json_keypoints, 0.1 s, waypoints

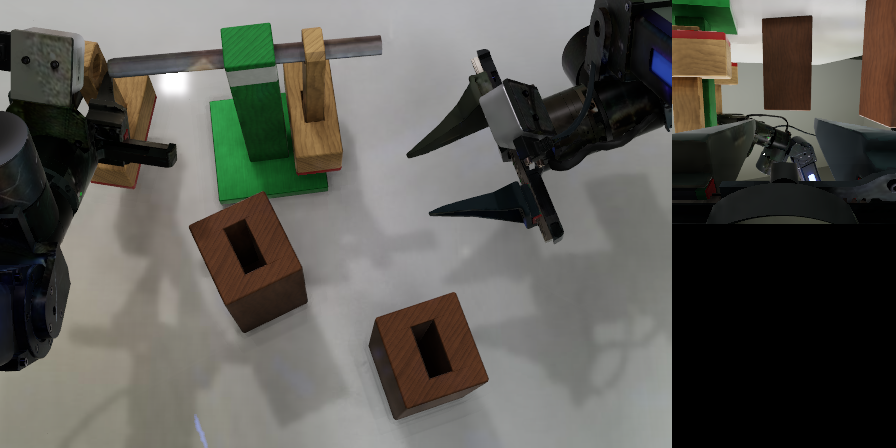R 437 -111 134, -13 96 -26, -99 -13 1, 51. L 560 151 171, 86 -27 -44, 32 95 4, 16. Camera 216 11 802, 28 -5 -96, -18 -98 0
{"right": {"points": [452.4, -225.7, 164.6, 472.4, -106.1, 133.6, 401.9, -115.4, 134.0]}, "left": {"points": [457.4, 183.8, 223.0, 566.2, 168.4, 171.4, 554.8, 134.3, 170.1]}}

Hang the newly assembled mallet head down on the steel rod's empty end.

{"right": {"points": [453.2, -225.1, 166.4, 473.3, -105.7, 134.4, 402.3, -115.1, 135.0]}, "left": {"points": [455.6, 179.3, 225.1, 561.5, 156.4, 172.6, 555.2, 137.4, 172.0]}}
